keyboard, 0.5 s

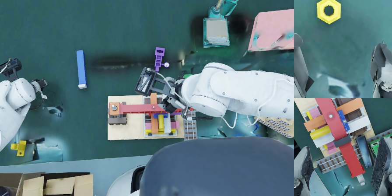R 55 746 208, -38 90 20, 37 -6 93, 62. L -439 971 308, -14 90 41, 88 -8 48, 62. Camera 1050, 0 97 26, 100 0 0

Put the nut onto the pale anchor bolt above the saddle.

L> a11 f7 w1 i2 e2 j5
